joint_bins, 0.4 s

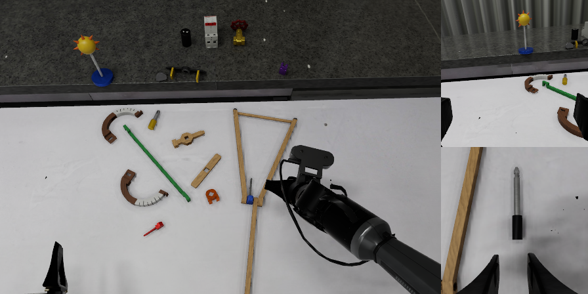R joints 32 92 -50 -34 42 74, 322 -210 75, 45 -17 -88, -33 -94 1, 19. L joints 1 1 3 -3 7 7, 188 300 189, 100 2 -7, 1 -100 -10, 100. Camera 91 -23 710, 48 -2 -88, -5 -100 0

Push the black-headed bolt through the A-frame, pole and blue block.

123 129 131 128 124 126 108 128 128 128 128 128 128 255
